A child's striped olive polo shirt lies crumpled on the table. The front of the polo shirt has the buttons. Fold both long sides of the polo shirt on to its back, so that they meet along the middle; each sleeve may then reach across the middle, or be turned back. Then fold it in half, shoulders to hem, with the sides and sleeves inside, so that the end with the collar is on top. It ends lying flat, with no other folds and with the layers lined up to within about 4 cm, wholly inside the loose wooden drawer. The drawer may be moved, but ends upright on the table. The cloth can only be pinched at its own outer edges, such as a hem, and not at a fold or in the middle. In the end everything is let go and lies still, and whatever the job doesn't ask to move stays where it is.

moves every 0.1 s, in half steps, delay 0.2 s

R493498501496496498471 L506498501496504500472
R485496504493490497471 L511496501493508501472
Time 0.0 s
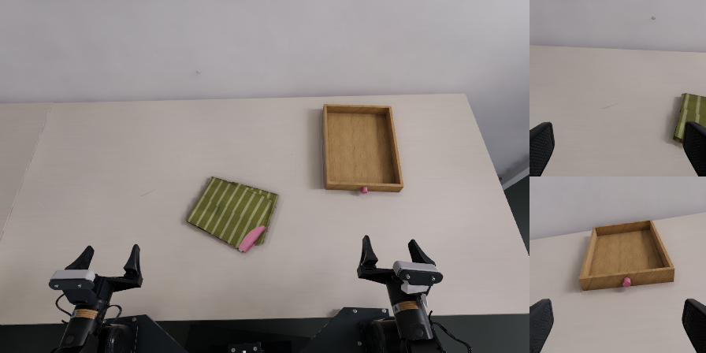C563 R568679301500528596599515495099 L416681298500529596600495501099

R465486508487480494483 L526488506486516502484
R451472515484472492500 L538478509481522502500
R437462521484464488500 L546468515479526501500
R428458526482462487500 L552464520479528503500
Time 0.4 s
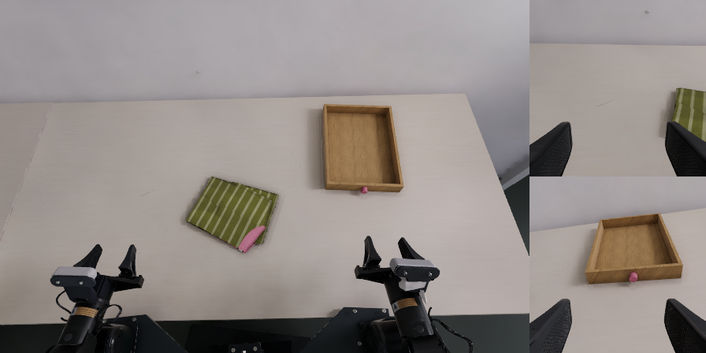C563 R565679302494533594599514501071 L418680298505534594600497496071

R421462527483460485500 L558468523479530503500
R417468527483460485500 L560474524478530505500
R442480519489474490500 L543486516485520504500
R441486517490476489500 L545490517485520504500
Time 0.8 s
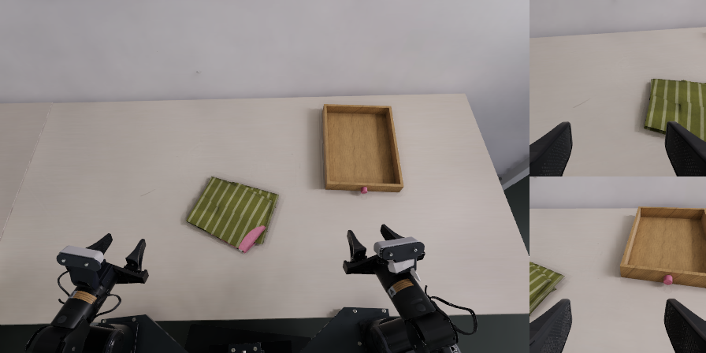C563 R553674305476544587597510522071 L426674301518545588598498481071

R436488519488474488500 L551492519482522505500
R444488516490476489500 L543490516485518504500
R438488515493474488500 L547492518486518507500
R429494515491472487500 L553496518484520506500
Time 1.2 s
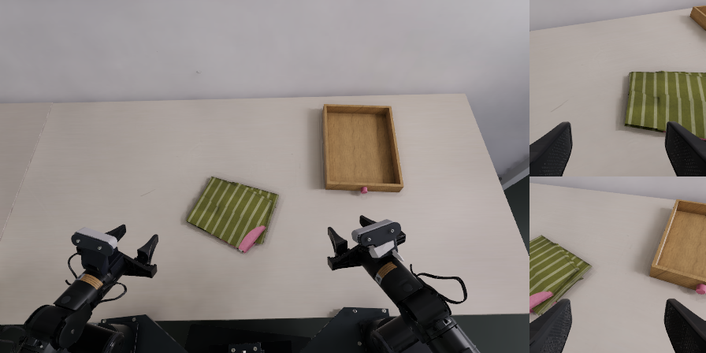C563 R542672308465552578593507537071 L433672304527553581595498470071

R432496512490474489500 L547498518486518507500
R429498511492474489500 L551500517486518507500
R423502508490472489500 L559504516485520508500
R427504505493472488500 L557504516486520507500
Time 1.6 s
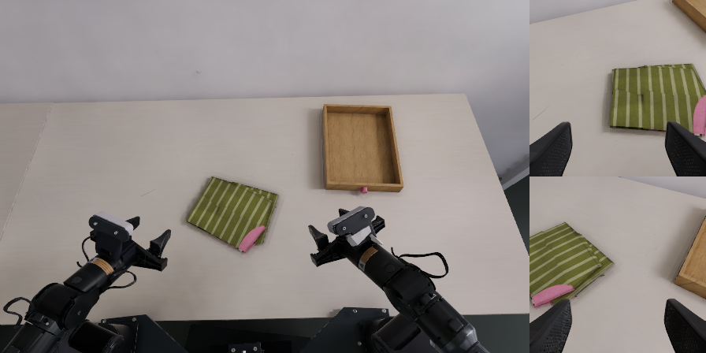C563 R532671310458559569587504549071 L440671307532559574592499461071

R432504504494474489500 L551504513488516507500
R440506501493478490500 L544506510489514506500
R449504500495482491500 L541506506490512507500
R458504500496486494500 L532506506491510505500
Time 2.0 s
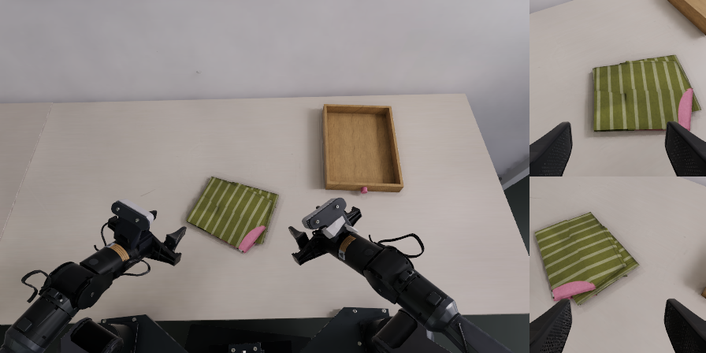C563 R520673310452565559579502561071 L449672310537566566587500451071

R464502501498488495500 L529506505494508504500
R473500501500490496500 L520506505496506505500
R478500501500492496500 L519504502495506502500
R479500501499492497500 L516504503496504503500
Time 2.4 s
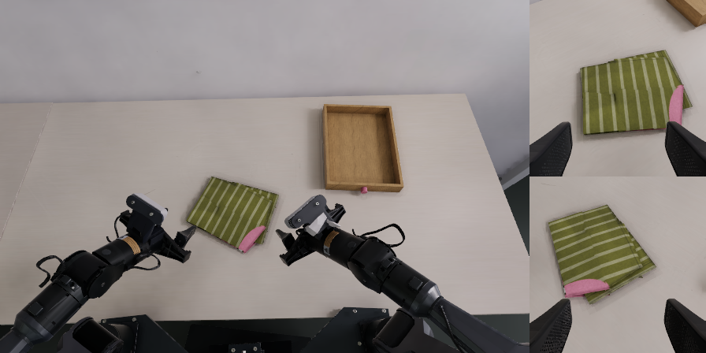C563 R514675310451569553574501567071 L454673311538569561585500447071

R479500501499494497500 L516504503496506503500
R479500501499492497500 L519504502495506502500
R479498501499494497500 L519502502496506503500
R486498502501494498500 L515502500
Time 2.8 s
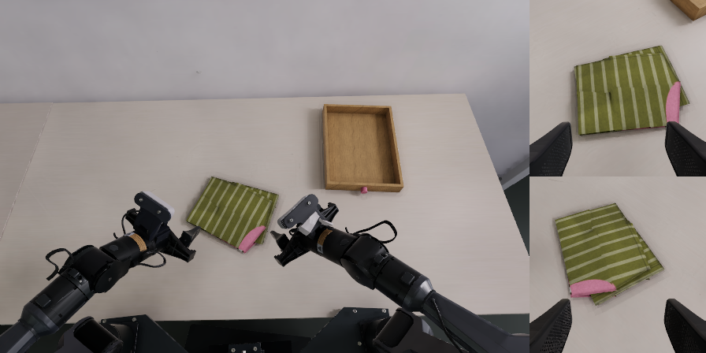C563 R511676310450570550572501570071 L456674311538571559584501445071

R490496502 L512502499
R495496502 L506502501
R496496503 L504502500
R496496503 L504502500
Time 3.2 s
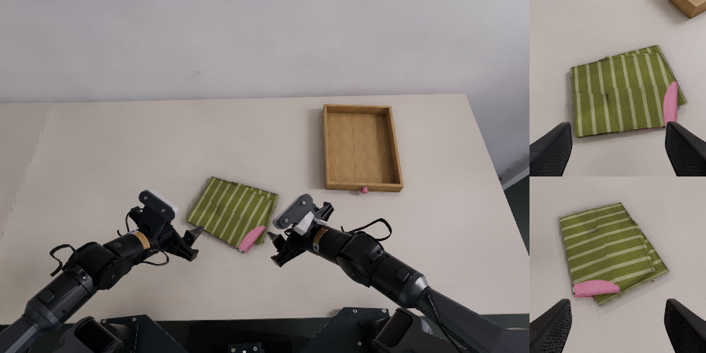C563 R509676310450571549570501571071 L457674312539572558582501443071

R496496503 L504502500
R496496503
R498496504
R499496502
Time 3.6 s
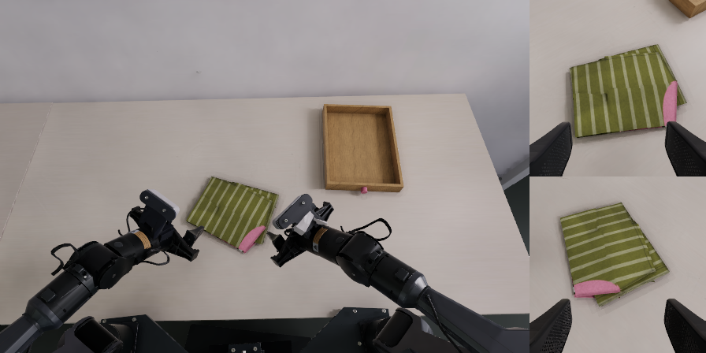C563 R509676310449571549570501572071 L457674312539572557582501443071

hold
hold
hold
hold
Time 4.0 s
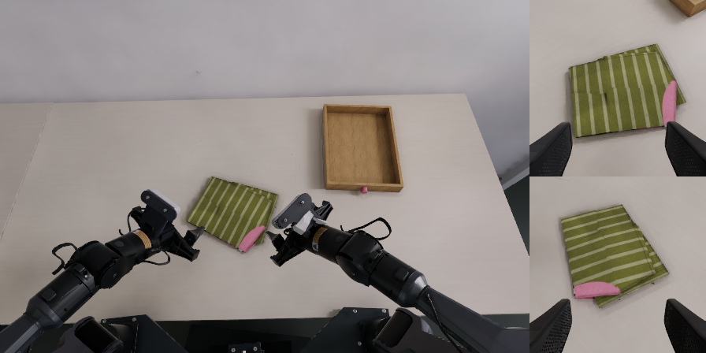C563 R509675310449571549569500572071 L458674312539572557582501443071

L500504504496494498460
L502506510493490497460
L504514520487478494472
L504518529482470492491
L505524537479462488500
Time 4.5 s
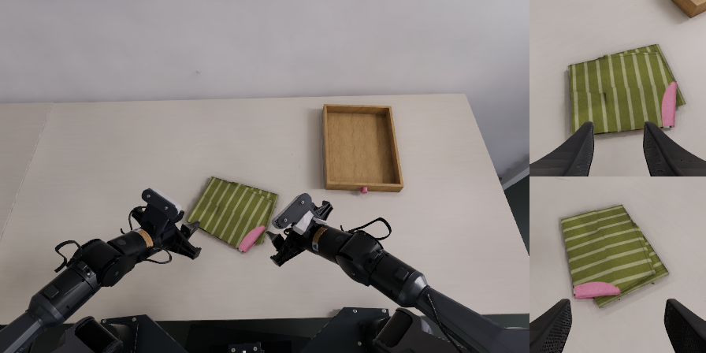C563 R509675310449571549569500572071 L458675312538574556584498446034

L506526540477458487500
L507526541478456490500
L506526543478454490500
L505526542480454491500
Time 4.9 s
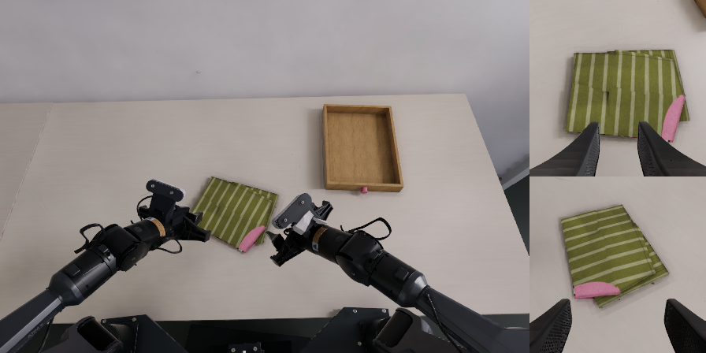C563 R509675310449571549569500572071 L460679318531578554593488464029

L505526542480454491500
L506526540480454491500
L506526540480452491500
L504528539482452492500
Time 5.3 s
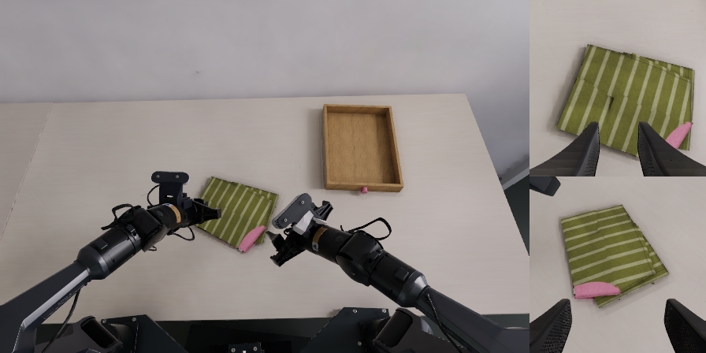C563 R509675310449571549569500572071 L461684325522583551598481490029

L504528539484452492500
L504526539484452492500
L504526539486452493500
L505526537486450493500
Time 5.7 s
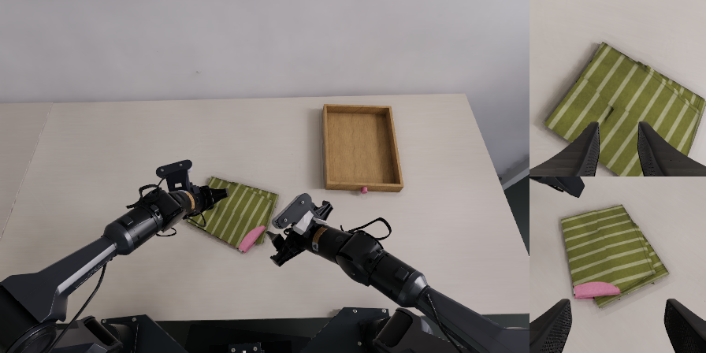C563 R509675310449571549569500572071 L463688332513588546595476518029

L502526538486450493500
L500526538487450494500
L500526538486450496500
L497526539486448496500
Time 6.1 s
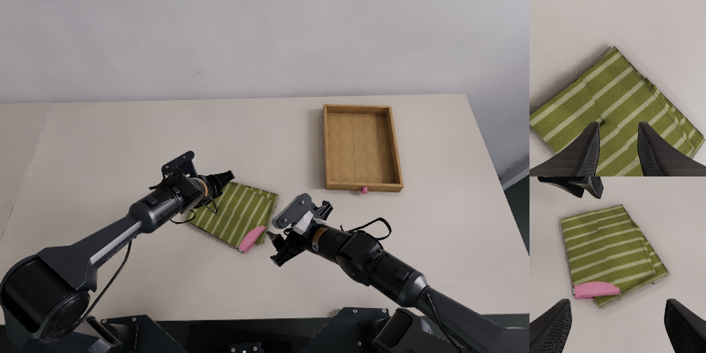C563 R509675310449571549569500572071 L465693338505591541586475545029

L497526539486448496500
L497524539489448495500
L496524538489448495500
L496524536489448495500
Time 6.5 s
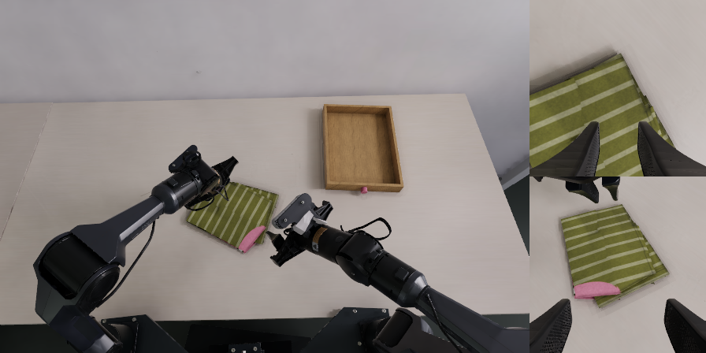C563 R509675310449571549569500572071 L467698345497594535570477567029

L495522531489452495500
L492518521491462496500
L492514516491468496500
L493510514493472497500
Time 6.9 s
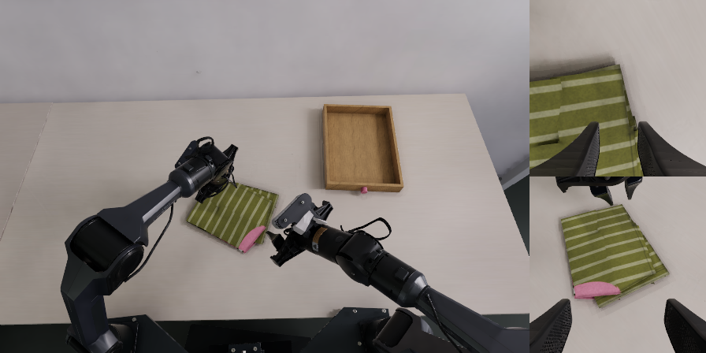C563 R509675310449571549569500572071 L468702352492595530551478583029

L494508513493474497500
L495508511495474497500
L492506507495480497500
L492506507495480497500
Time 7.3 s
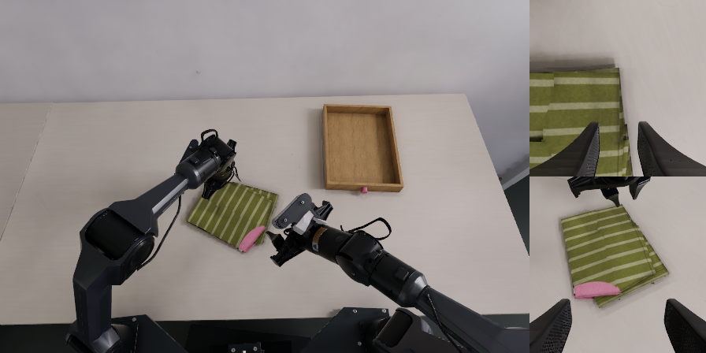C563 R509675310449571549569500572071 L469704355490596526539480590029

L491506509495480497500
L493504506496484498500
L491502500496490498500
L490500498498494499500
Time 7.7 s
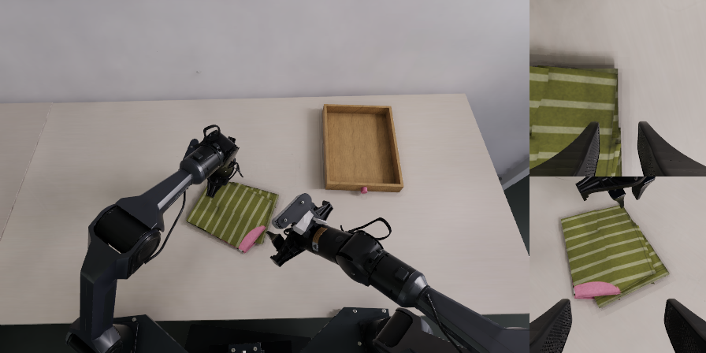C563 R509675310449571549569500572071 L469705356489597523531481593029

L490498498
L490498498
L490498498
L492498498
L495498497
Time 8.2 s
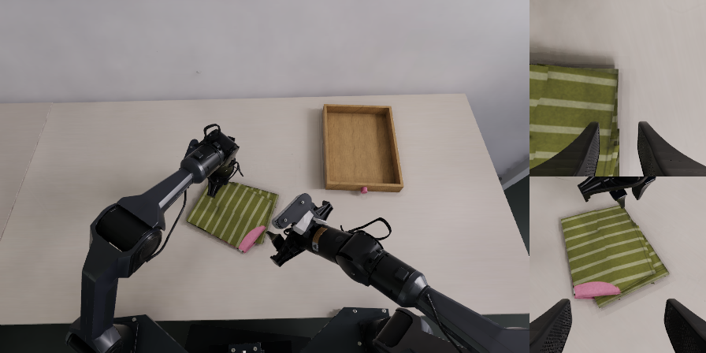C563 R509675310449571549569500572071 L469705357489597523529481594029

L497498496
hold
hold
hold
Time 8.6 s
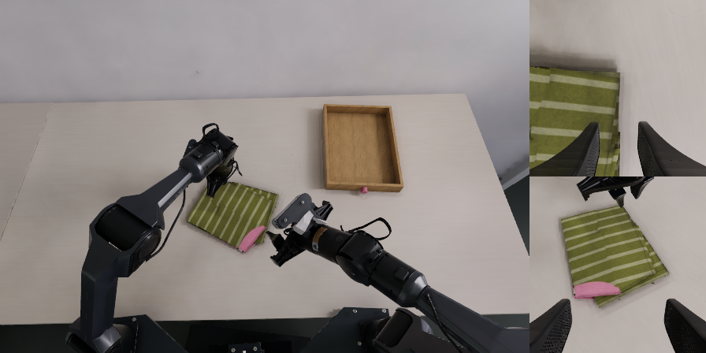C563 R509675310449571549569500572071 L468706356488597522527482594029

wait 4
L497516501500508500500
L495534502500514500500
L496544505501518498500
L500542509503518499500
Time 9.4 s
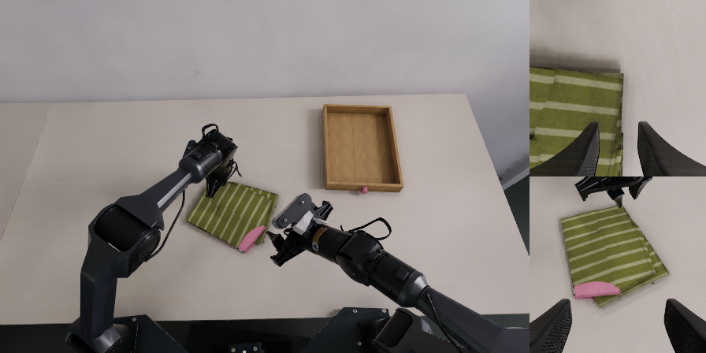C563 R509675310449571549569500572071 L468706355488597521528483595029

L502536510503516499500
L503532508503514499500
L501532507501512498500
L499524506500508500500
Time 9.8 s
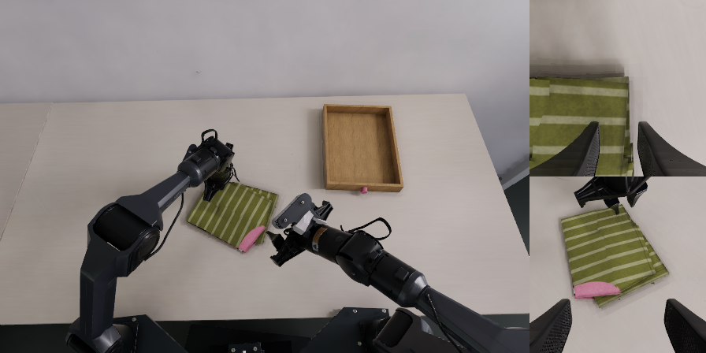C563 R509675310449571549569500572071 L467712355490597522535483592029

L501522507
L502524505
L502526505
L502526505
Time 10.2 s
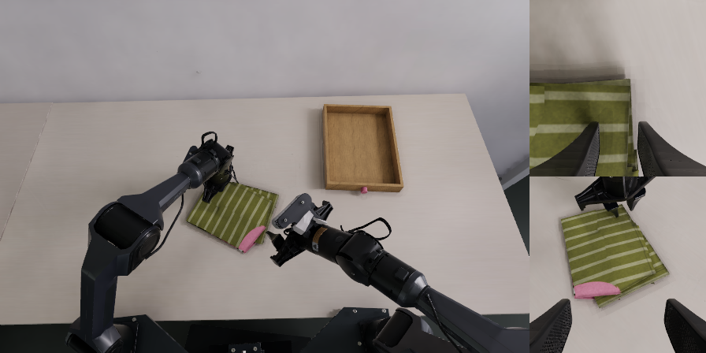C563 R509675310449571549569500572071 L467714356491597522537483591029

L502520505500504500472
L502516505501502498472
L503514504500502500486
L500512504502502501489
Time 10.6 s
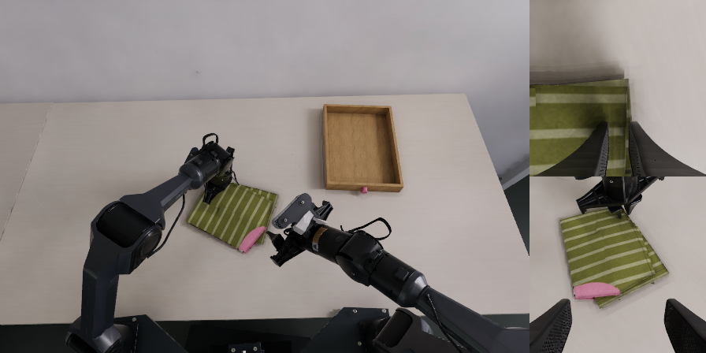C563 R509675310449571549569500572071 L467716356491597522538483591013

L501510503502502501489
L501512503500502500489
L501510503
L500510500
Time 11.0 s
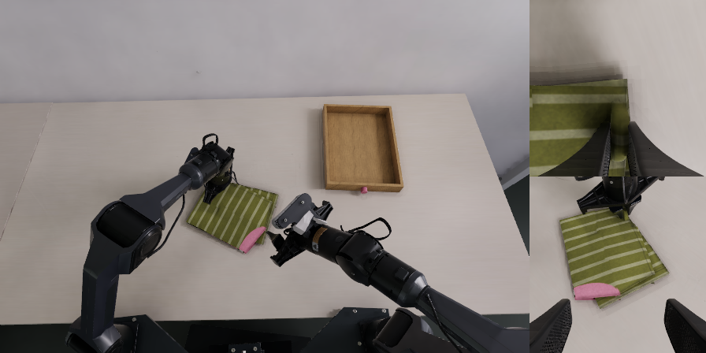C563 R509675310449571549569500572071 L467717356492597523538482591012

L500508500
L500508500
L498508499
L498506499
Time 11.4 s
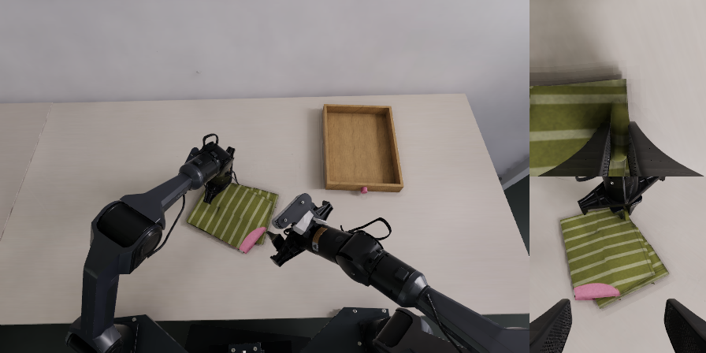C563 R509675310449571549569500572071 L467717356492597523538481591012

L498506499
L498506499
L497504496
L497504496
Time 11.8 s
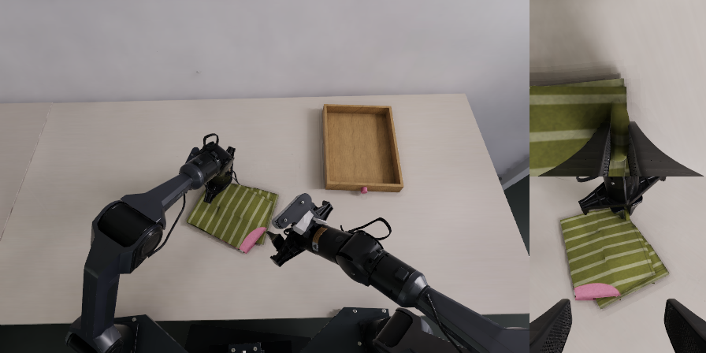C563 R509675310449571549569500572071 L468717357492597523538481591012

L497504496
L497504496
L497504496
L497504496
L503498504500506500490
L507492512503510499490
L520480527507520494490
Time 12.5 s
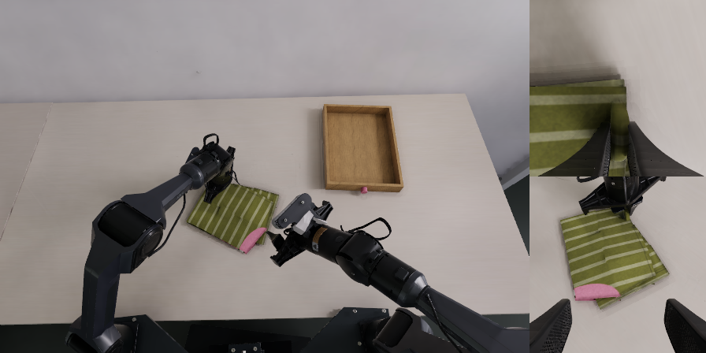C563 R509675310449571549569500572071 L468717357492597523538481590012

L534470540511528492490
L550464550515538487490
L562460551518542484490
L571456551519544483490
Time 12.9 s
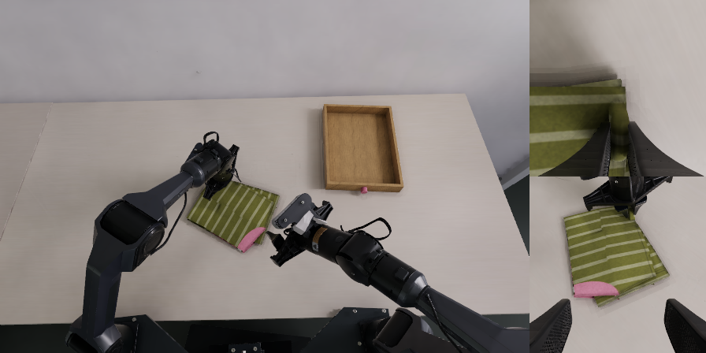C563 R509675310449571549569500572071 L470717360495597525549480585012

L577454552519546483490
L584446548519546483490
L587440545519546483490
L576426536518542484490
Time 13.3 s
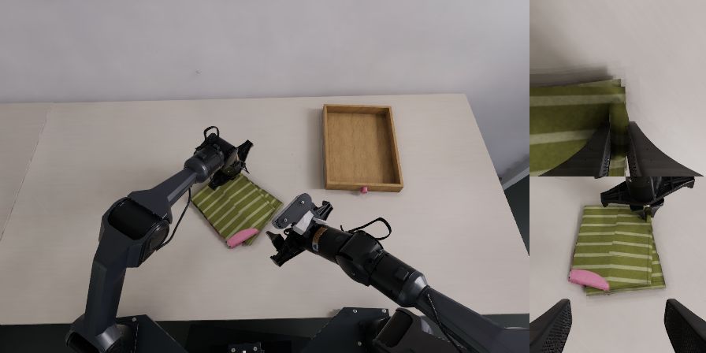C563 R509675310449571549569500572071 L479716366508595530566473570012

L561414526518538486490
L522394506513530491490
L492380489510526493490
L462366478507518494490
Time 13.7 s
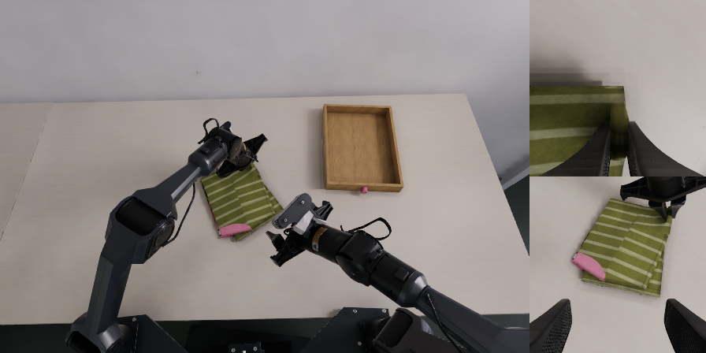C563 R509675310449571549569500572071 L488711370520593531578466552012

L440360472507512494490
L426370465507506494490
L420380458507502494490
L421400456508502493490
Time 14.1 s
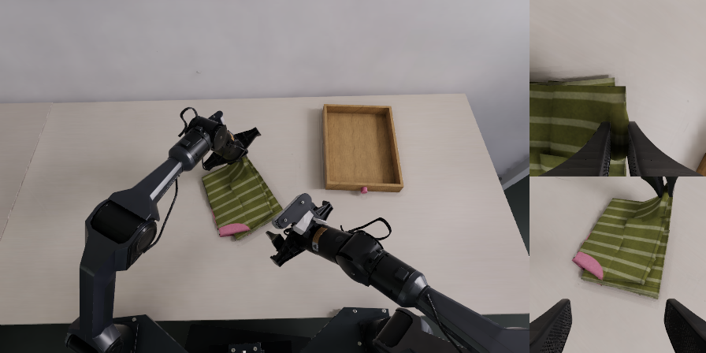C563 R509675310449571549569500572071 L482696367523593530583465543012

L425418458509502491490
L436432466509502491490
L437448469510500487490
L435456469513500486490
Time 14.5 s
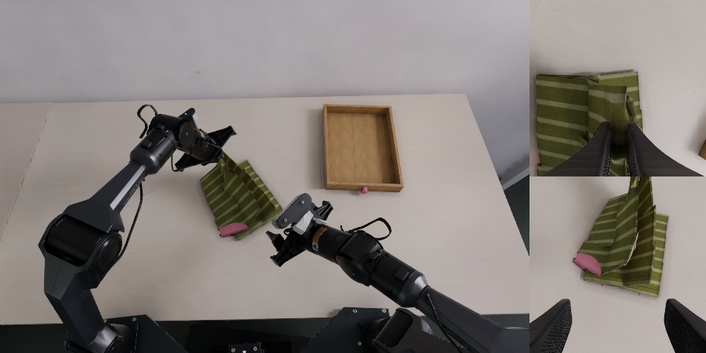C563 R509675310449571549569500572071 L468686359524593529583465543012

L438462471516500485490
L439474474517500483490
L439486474517500482490
L444492478517500483490
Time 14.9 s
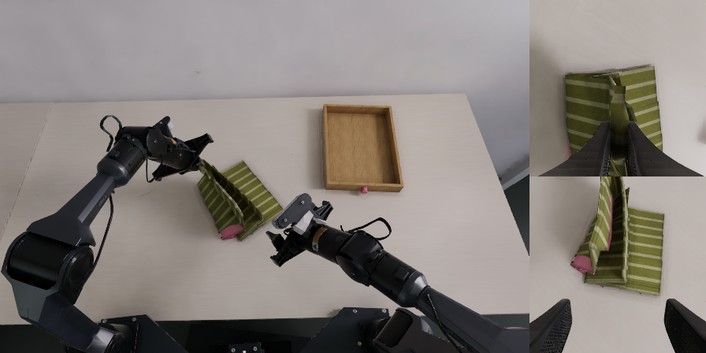C563 R509675310449571549569500572071 L456685353529591529581461543012

L446500479518500484490
L447508482518500484490
L457504489519500487490
L460512492518498486490
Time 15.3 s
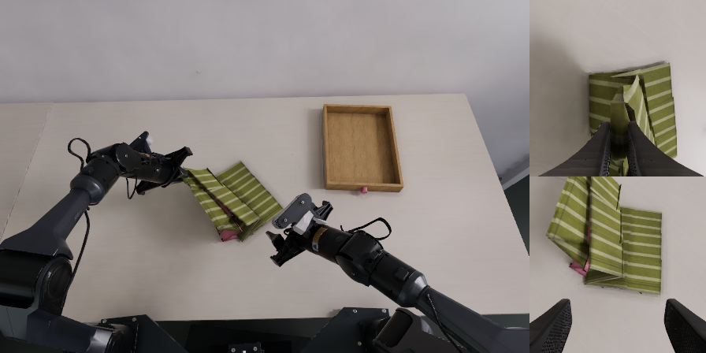C563 R509675310449571549569500572071 L446690347536588531578454542012

L460520492518498489490
L467512495515498492490
L469520496514500493490
L468530498513500495490
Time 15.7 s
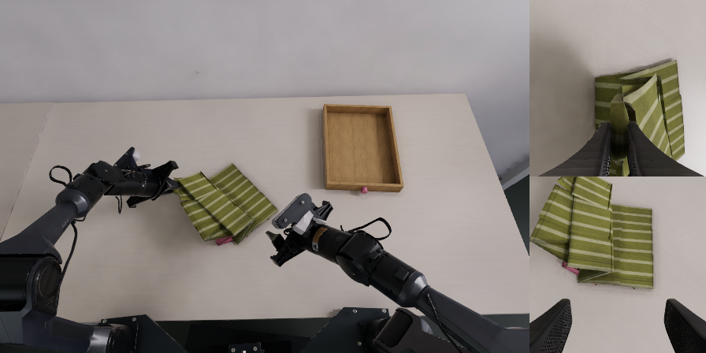C563 R509675310449571549569500572071 L439698343542584534574447540012

L472532498511502496490
L477522502510500498490
L488502507508504502518
L493490510509506504518
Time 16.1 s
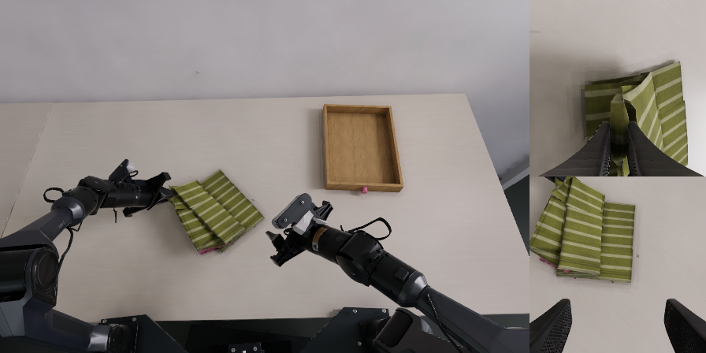C563 R509675310449571549569500572071 L434705340544582535573444539012

L487488505508506506514
L476488500508508506500
L468480489508514511500
L465472477507520514500
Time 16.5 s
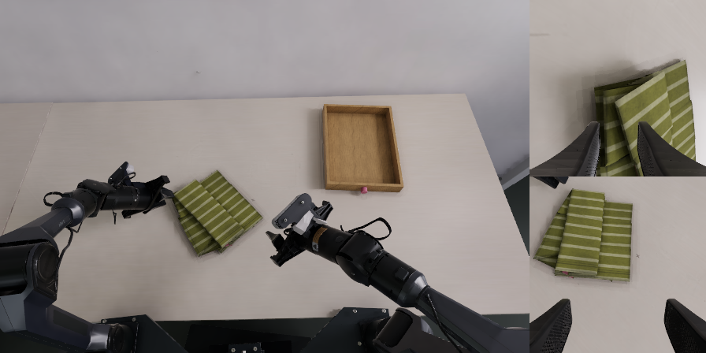C563 R509675310449571549569500572071 L432707340544583535575445536029

L481444469509530519500
L497416468512538521500
L515408467516540523500
L528408469518540524500
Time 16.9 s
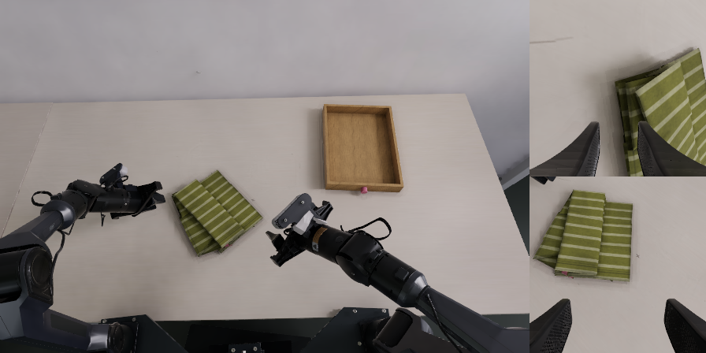C563 R509675310449571549569500572071 L427705336541586531583451527029

L540426461520540523500
L546440458522540524500
L552452454523540522500
L555462448523538522500
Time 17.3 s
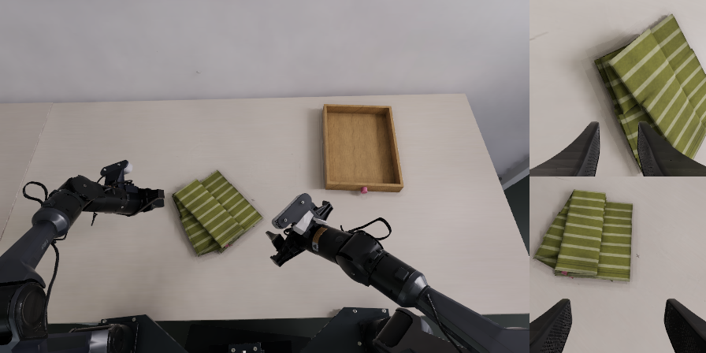C563 R509675310449571549569500572071 L431695329537588528592460504029

L553464448524538520500
L551464453526538519500
L549462457529538518500
L550462459530538516500
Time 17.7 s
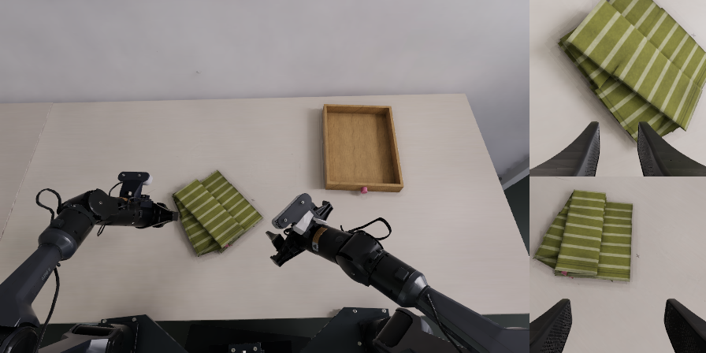C563 R509675310449571549569500572071 L440691320533590527594472479029

L547462460530536516500
L543464465527532513500
L533468476524524509500
L529470480522518506500
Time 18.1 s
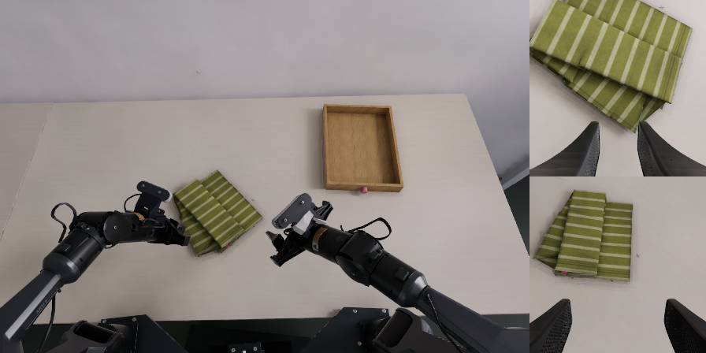C563 R509675310449571549569500572071 L448689312530590530588485455029

L526470486519516502500
L523470489517514501500
L519472491516512499500
L519474493516510499500
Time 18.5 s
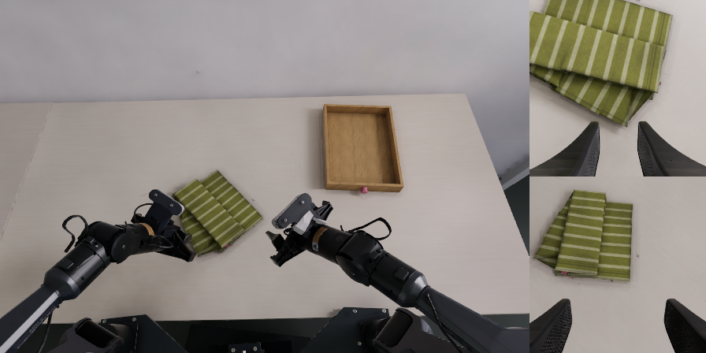C563 R509675310449571549569500572071 L452687307529590532582493444029

L515474496514506498500
L515474496514506498500
L515474496514508498500
L515472496512508497500
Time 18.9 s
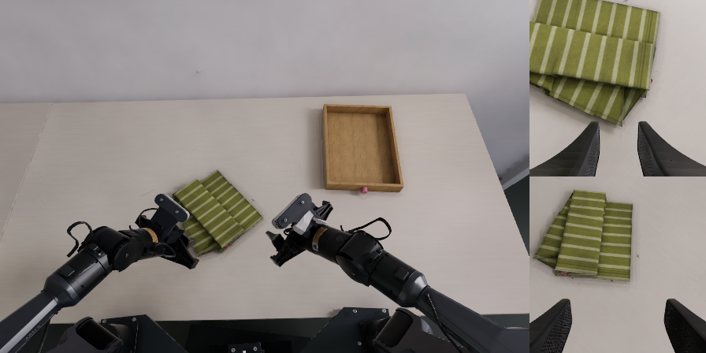C563 R509675310449571549569500572071 L455687305529589534579497439029

L512474499511506496500
L510476502511502496500
L507476503510500493500
L506476505510500493500
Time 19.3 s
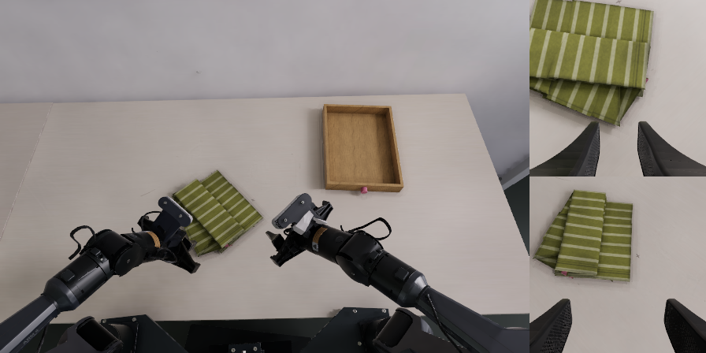C563 R509675310449571549569500572071 L456686304529589534577500436029

L506476505510500493500
L506476505510500493500
L506480505507500494500
L505486504
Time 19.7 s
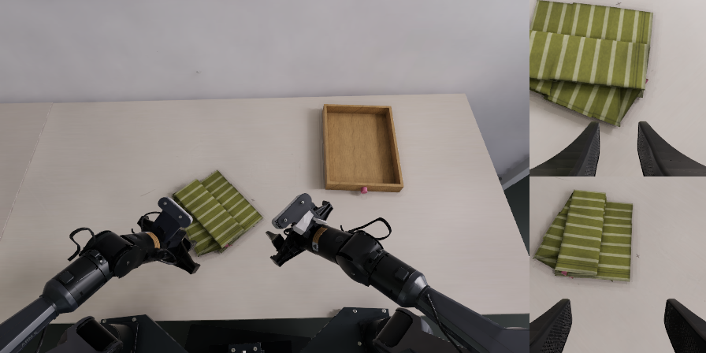C563 R509675310449571549569500572071 L456685304530589536576500435029

L504492502
L504494502
L504494502
L501496503
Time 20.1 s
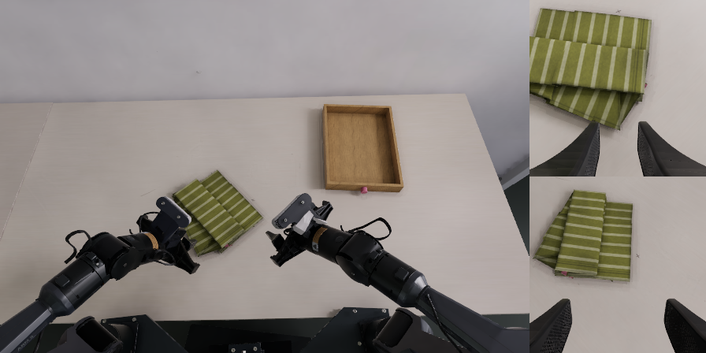C563 R509675310449571549569500572071 L456684304531587537576501435029

hold
hold
hold
hold
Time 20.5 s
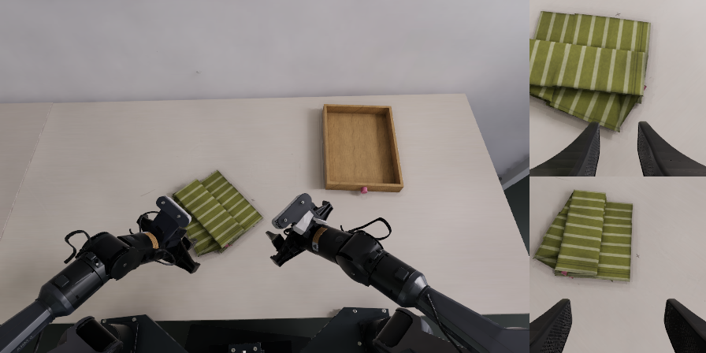C563 R509675310449571549569500572071 L457683304532587538576500435029

R496506503500496496460 L502504501
R496510505500492491460 L504506502
R490520511500482482469 L511512505499502497500
R489530515500472476488 L516518508497504496500
R487538518500466471500 L520526509495504496500
